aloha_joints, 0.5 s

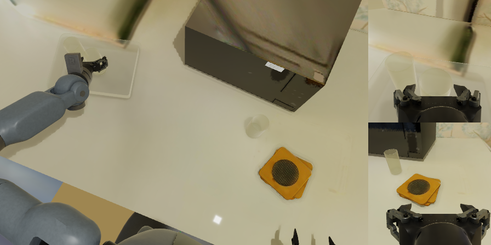R joints -118 71 70 135 25 -29 -31, 290 -339 147, 77 21 -61, 25 -97 -1, 103. L joints 45 -8 14 -92 -105 5 -33, 512 616 87, 64 37 -67, 49 -87 0, 84. Camera 171 44 1119, 25 13 -96, 46 -89 0
[0.783, -0.134, 0.243, -1.608, -1.837, 0.090, -0.577, 0.81, -2.063, 1.245, 1.227, 2.349, 0.433, -0.513, -0.543, 1.00]

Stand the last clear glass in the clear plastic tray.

[0.807, -0.058, 0.246, -1.691, -1.887, 0.053, -0.595, 0.88, -2.063, 1.245, 1.227, 2.349, 0.433, -0.513, -0.543, 1.00]
